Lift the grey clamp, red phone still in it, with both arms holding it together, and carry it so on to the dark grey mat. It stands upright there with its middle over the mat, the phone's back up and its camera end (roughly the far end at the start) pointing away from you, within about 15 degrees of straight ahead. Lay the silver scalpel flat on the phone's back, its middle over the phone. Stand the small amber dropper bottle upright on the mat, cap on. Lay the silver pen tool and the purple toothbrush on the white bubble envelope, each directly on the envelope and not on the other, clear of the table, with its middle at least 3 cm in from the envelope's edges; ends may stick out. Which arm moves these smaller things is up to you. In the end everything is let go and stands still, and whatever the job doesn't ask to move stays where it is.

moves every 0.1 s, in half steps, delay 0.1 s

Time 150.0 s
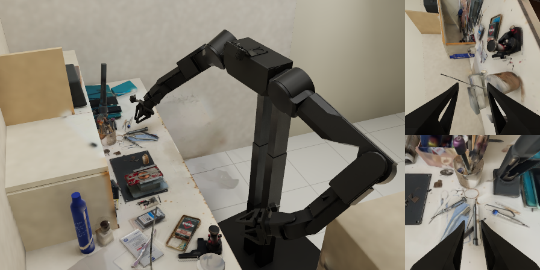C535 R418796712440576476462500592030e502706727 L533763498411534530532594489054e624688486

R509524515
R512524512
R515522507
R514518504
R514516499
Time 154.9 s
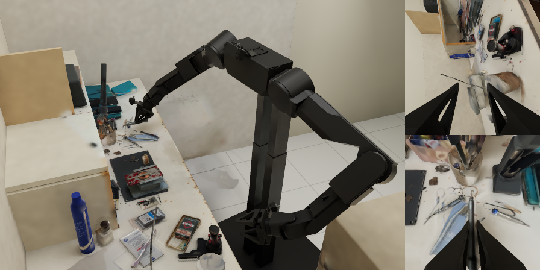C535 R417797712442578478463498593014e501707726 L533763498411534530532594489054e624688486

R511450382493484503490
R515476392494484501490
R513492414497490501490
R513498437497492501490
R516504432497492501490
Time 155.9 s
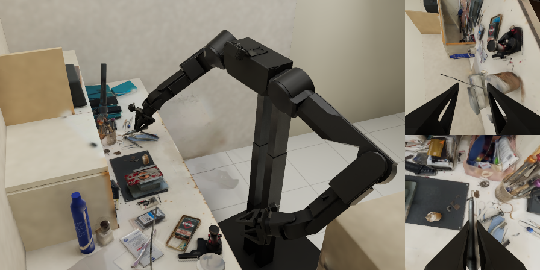C535 R423788678446578469450499586014e504708726 L533763498411534530532594489054e624688486

R507494405496488502490
R502492428496492502490
R502494428495492504490
R504498425498492503490
R508496406494490501490
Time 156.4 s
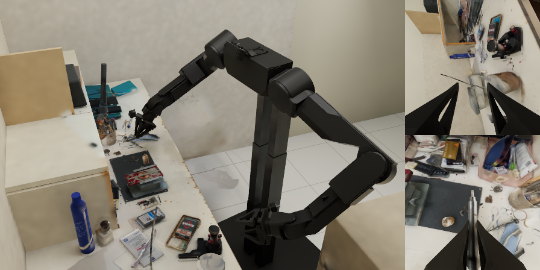C535 R425789664447578467445498583014e503714723 L533763498411534530532594489054e624688486

R506494426496492502490
R503492431498492503490
R504496425498492503490
R505492404493490503490e492550460
R504492425493492503490
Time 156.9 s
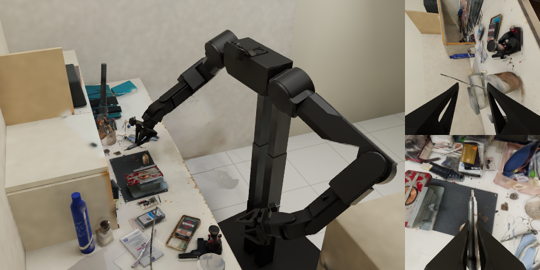C535 R428789648450579464439499580014e501721718 L533763498411534530532594489054e624688486

R502492428495494504490
R504496425501492503490
R505490404495490504490
R505488423493492503490
R505492430496492502490
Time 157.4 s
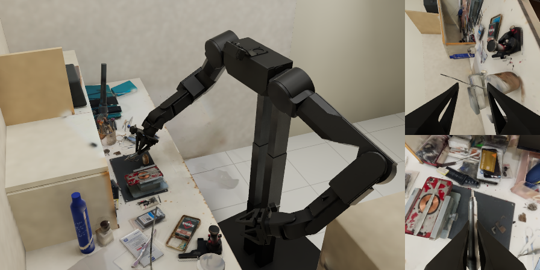C535 R431789632453578460435499576014e499729710 L533763498411534530532594489054e624688486

R501494426498492503490
R505490404495490504490
R503490427496492502490
R504490429496492502490
R502492424498492503490
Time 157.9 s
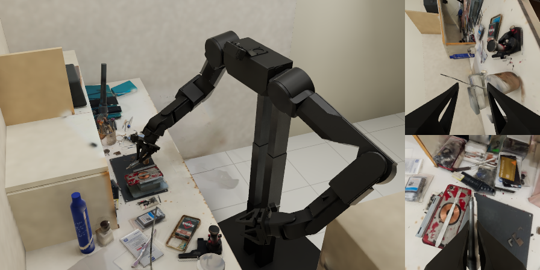C535 R434789618455578457430500572014e497736702 L533763498411534530532594489054e624688486

R505490404495492504490
R504494429496494502490
R502496436497494501490
R501498430501492503490
R500494408498490503490
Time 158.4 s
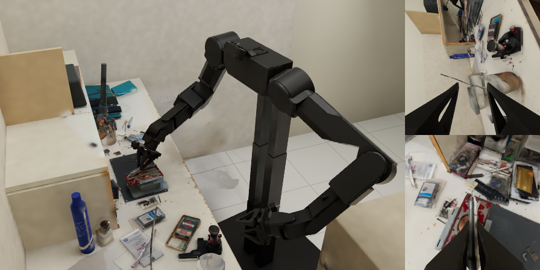C535 R436788603457578453426500567014e494741693 L533763498411534530532594489054e624688486

R501498430497494501490
R497500440499494502490
R499502433502492501490
R500500413501492503490
R500496427498494503490e490520440
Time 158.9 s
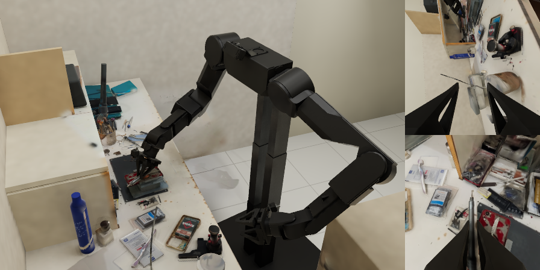C535 R438788588460577451422500563014e490745682 L533763498411534530532594489054e624688486

R501500433500494500490
R498502431502492501490
R494496411498490503490
R495492431498494503490
R497500437502494501490
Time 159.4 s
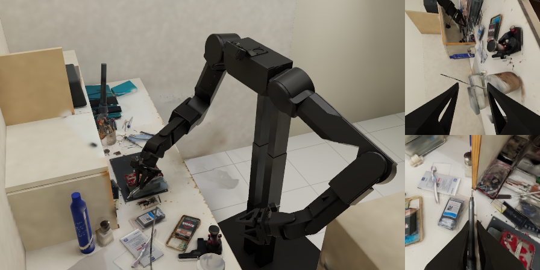C535 R440788572464577447418501558014e487749669 L533763498411534530532594489054e624688486

R497502428502492501490
R495496410501490503490
R497492428500492504490
R495496436501492503490
R494502430502492501490
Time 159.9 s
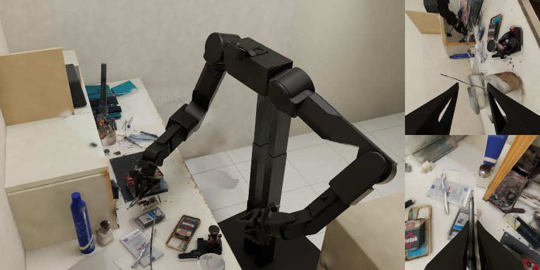C535 R441788558467577445415501552014e484749657 L533763498411534530532594489054e624688486

R491498412501490503490
R494492426498492503490
R493504435501492503490
R494518433503492502490
R492518418503492502490
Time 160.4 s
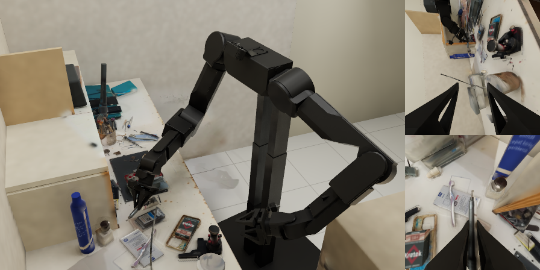C535 R441790544471577443412502547014e480748645 L533763498411534530532594489054e624688486

R497504432501492503490
R495524450502496504490
R493552458502496504490
R497566458506496501490
R500542465506496501490
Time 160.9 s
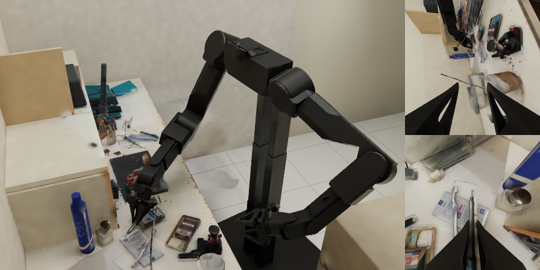C535 R441798531473576441410501543014e478745632 L534763497411534530532594489054e625688486

R496530472
R490528478
R493528481
R498522480
R498514480
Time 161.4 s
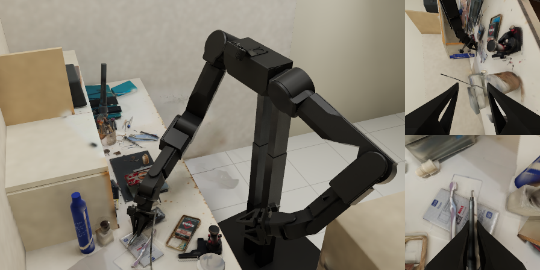C535 R441807528474577442410501543014e478744625 L534763497411534530532594489054e625688486

R495506481
R494504482
R493504484
R493506484
R495504485
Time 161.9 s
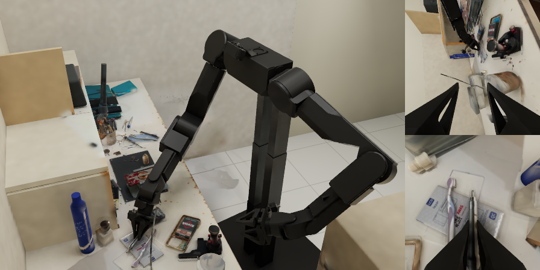C535 R441811527473577442410501543014e478743622 L534763497411534530532594489054e625688486

R497504489
R500504493
R500502493
R500502493
R500502493
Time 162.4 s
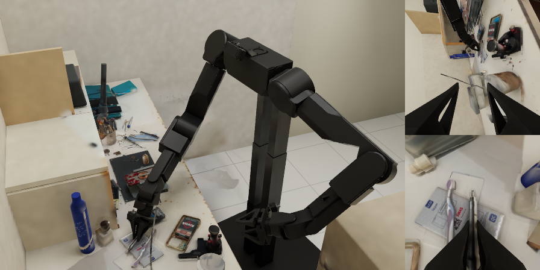C535 R441811526473576441410501543014e478742620 L534763497411534530532594489054e625688486

R499502497
hold
hold
hold
R501502498500500500514
R500502500500500500514
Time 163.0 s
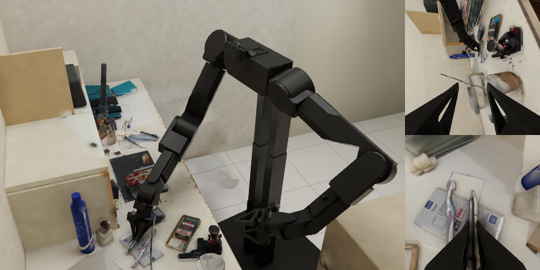C535 R441811525473577442409500542014e478741619 L534763497411534530532594489054e625688486

R502502501500500500512
R499496497
R499494497
R499494497
hold
R500468500
R500438500
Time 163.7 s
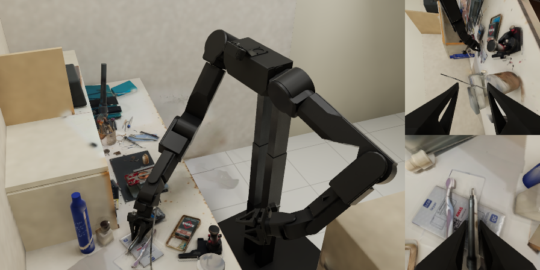C535 R441812525473578443409499542025e478742620 L534763497411534530532594489054e625688486

R502404513494500501511
R511402540496500500511
R516412569493500500526
R522418582492500502521
R523432580493500500525
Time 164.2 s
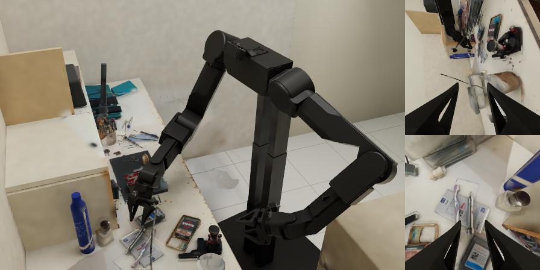C535 R443792534473579444409498541049e478745634 L534763497411534530532594489054e625688486

R523440569494498499515
R516460536494500499508
R507480511
R507500504
R507504504
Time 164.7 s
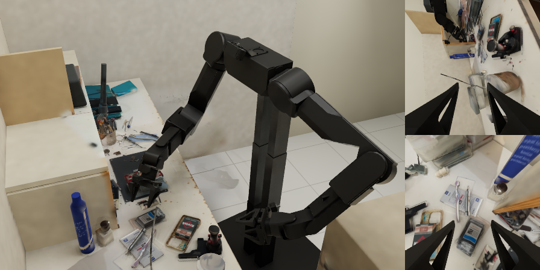C535 R445783545472577442409498541069e480748648 L534763498411534530532594489054e625688486

R507504504
R507504504
R505504503
hold
hold
hold
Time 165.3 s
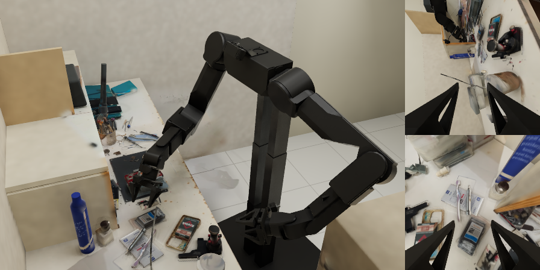C535 R446783545473577442409499541069e480748648 L534763498411534530532594489054e625688486

hold
hold
hold
hold
hold
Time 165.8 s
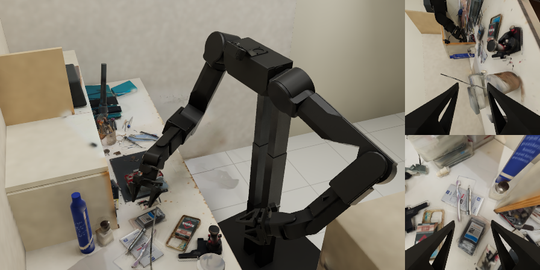C535 R446783545473577442409499541069e480748648 L534763498411534530532594489054e625688486

hold
hold
hold
hold
hold
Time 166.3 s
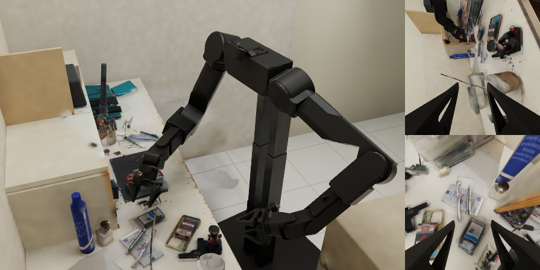C535 R446783545473577442409499541069e480748648 L534763498411534530532594489054e625688486

done
